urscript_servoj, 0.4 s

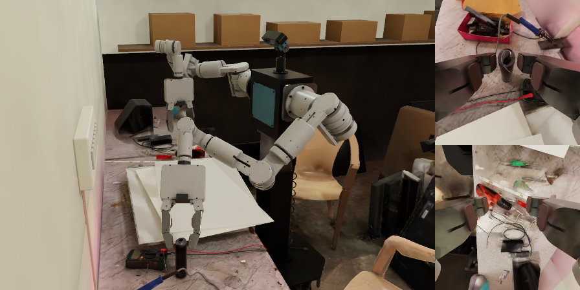R joints -14 37 53 -107 94 131 -39, 360 -440 186, 1 2 -100, 100 -2 1, 101. L joints -137 -88 139 -79 11 124 -99, 668 546 113, 26 66 -71, 93 -37 0, 61. Torso joints 169. Base. Camera 982 1631 876, -36 -87 -34, -93 38 0
servoj([-0.2414, 0.6521, 0.9201, -1.8612, 1.6480, 2.2920, -0.6819]) # right
rq_move(0) # right
servoj([-2.3986, -1.5427, 2.4328, -1.3739, 0.1884, 2.1563, -1.7231]) # left
rq_move(103) # left
set_torso([0.169])
set_base([0.000, 0.000, 0.0000])

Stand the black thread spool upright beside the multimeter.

servoj([-2.3915, -1.5412, 2.4328, -1.3728, 0.1884, 2.1501, -1.7245]) # left
set_base([0.000, 0.000, -0.0004])
